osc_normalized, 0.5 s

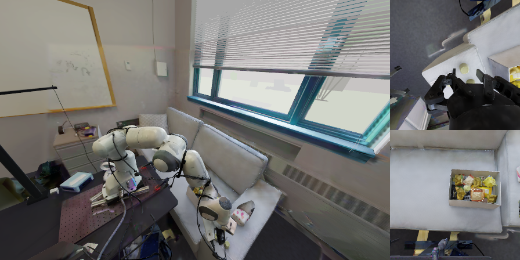R 322 -542 130, 0 0 -100, 51 86 0, 62. Camera -73 -677 1075, 62 64 -45, 74 -67 6

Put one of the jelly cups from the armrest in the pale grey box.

[-0.001, 0.001, -0.087, 0.000, 0.000, 0.000, -0.52]
